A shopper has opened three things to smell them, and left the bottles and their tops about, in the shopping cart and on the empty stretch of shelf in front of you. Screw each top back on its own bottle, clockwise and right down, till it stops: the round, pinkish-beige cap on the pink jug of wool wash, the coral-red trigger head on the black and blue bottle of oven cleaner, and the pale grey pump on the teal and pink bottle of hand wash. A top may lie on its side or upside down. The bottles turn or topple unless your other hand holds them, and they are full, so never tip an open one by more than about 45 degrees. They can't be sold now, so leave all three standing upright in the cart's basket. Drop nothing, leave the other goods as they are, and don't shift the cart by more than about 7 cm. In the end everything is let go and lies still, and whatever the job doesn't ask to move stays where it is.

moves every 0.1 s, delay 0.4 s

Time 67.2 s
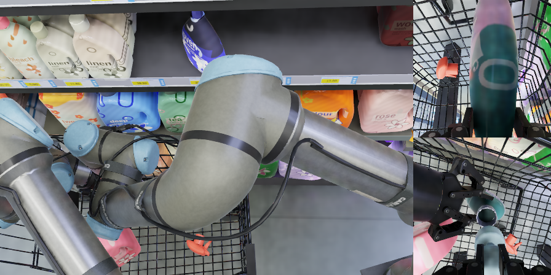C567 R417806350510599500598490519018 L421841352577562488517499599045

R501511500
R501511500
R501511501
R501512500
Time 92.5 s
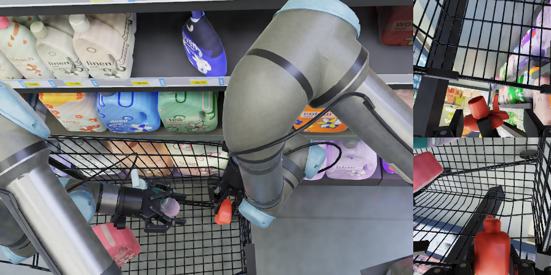C567 R480806326463580453593535487035 L455805332587549493507502600066

R519488501497507499490 L513476531539540513500
R518488501497507499490 L514476531537542513500
R518488502496507499490 L514476530536543513500
R519488502497506499490 L515476531533545514500
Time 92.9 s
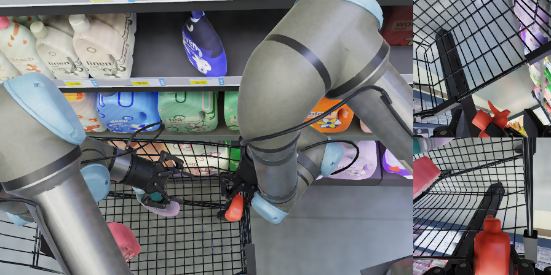C567 R487802327461579453592533478035 L459797343572568487553459574066

R519488501497507499490 L515475531531545515500
R519488501497507499490 L516473531529546516500
R519489501497508499490 L516472530527546517500
R519488501497507499490 L517471530524547519500
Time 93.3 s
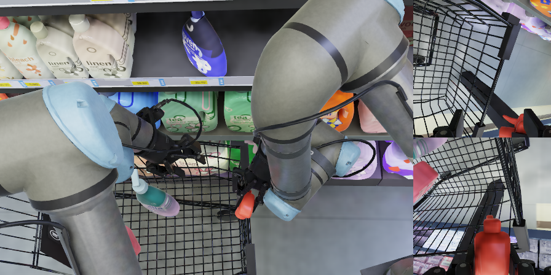C567 R494798327458578453590530469035 L464789353551585488586450513066

R519488501497507498490 L517470531523547520500
R519488501497508499490 L517469531520547521500
R520488501497508499490 L517468530519547523500
R520488500497509499490 L517466530515546526500
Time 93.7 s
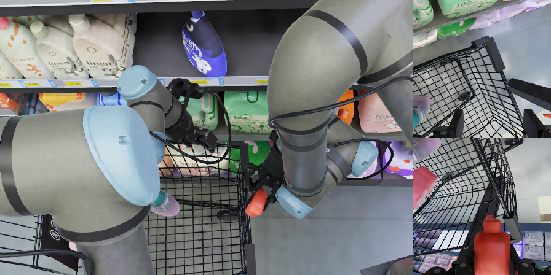C567 R501794327455577454587528460035 L470779364527596497582476448066

R520487501496508499490 L516465530514545527500
R521487500496509499490 L516463532511543530500
R521487500497509499490 L516463531510541531500
R522487499497509498490 L516461533508538534500
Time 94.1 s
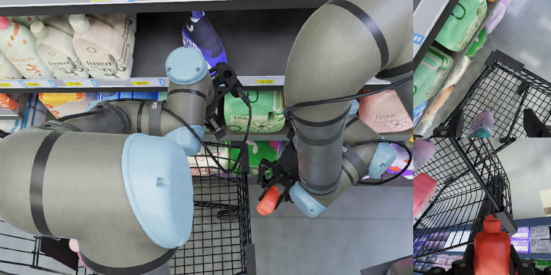C567 R508789327452576456583524450035 L476768375500599512539511408066

R522487500497510499490 L515461533507536536500
R524486500496510499490 L512458538505531539500
R524486499497511499490 L510457540505528540500
R522486500497510499490 L505460541505519537500
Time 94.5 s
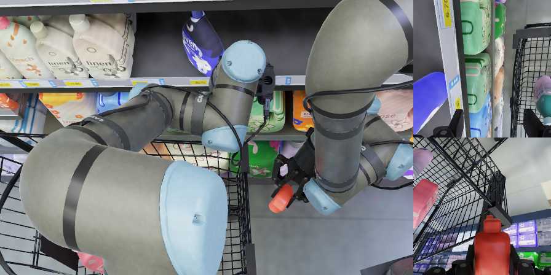C567 R516784327448574458577520439035 L482753388471589534473527408066

R521488499497510499490 L502465538505514533500
R514491500498507500490 L500476528504507522500
R509495499499505499490 L500485517502504514500
R503498501 L500495506501501505500
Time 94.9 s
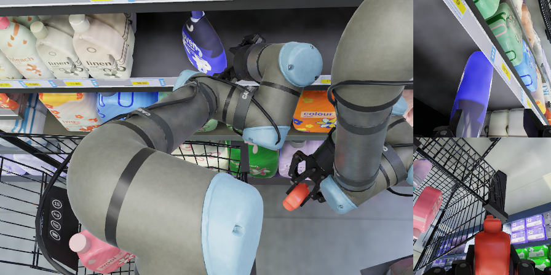C567 R524780326444573462569516430035 L485739401449569552437511423066

R502499501 L500498502
hold
hold
hold
